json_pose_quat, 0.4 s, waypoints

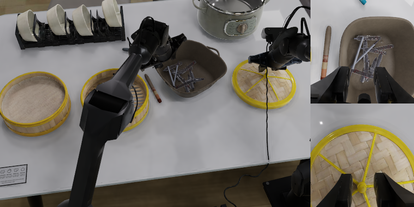R 431 -354 74, 44 -6 -90, -15 -99 -1, 24. L 465 -16 139, 37 -24 -90, 30 -88 36, 28. Camera -298 165 966, 59 -12 -80, -18 -98 1
{"right": {"position": [0.431, -0.354, 0.074], "rotation": [0.012, 0.971, -0.073, 0.225], "gripper": 0.024}, "left": {"position": [0.465, -0.016, 0.139], "rotation": [0.155, 0.956, 0.184, 0.165], "gripper": 0.028}}

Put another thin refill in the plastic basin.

{"right": {"rotation": [0.012, 0.971, -0.074, 0.225]}, "left": {"position": [0.403, 0.143, 0.124], "rotation": [0.049, 0.927, 0.363, 0.075], "gripper": 0.029}}
